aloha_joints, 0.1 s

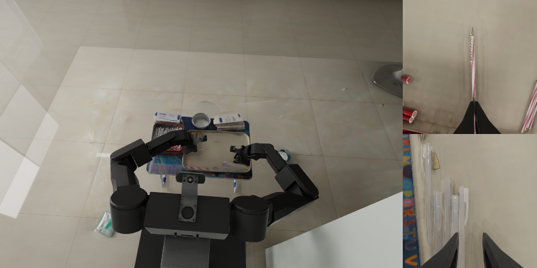R joints -39 47 53 -82 -45 56 42, 404 -213 40, 7 51 -86, 99 -12 1, 25. L joints 50 -23 -68 83 53 -22 -69, 443 23 53, 9 -33 -94, -97 -25 0, 1. Camera -180 -43 1248, 52 2 -85, 7 -100 1
[0.880, -0.406, -1.187, 1.451, 0.933, -0.389, -1.207, 0.01, -0.686, 0.829, 0.933, -1.433, -0.781, 0.974, 0.732, 0.25]

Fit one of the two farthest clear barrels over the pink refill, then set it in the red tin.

[0.880, -0.402, -1.186, 1.451, 0.933, -0.389, -1.206, 0.00, -0.685, 0.828, 0.937, -1.411, -0.765, 0.975, 0.723, 0.26]
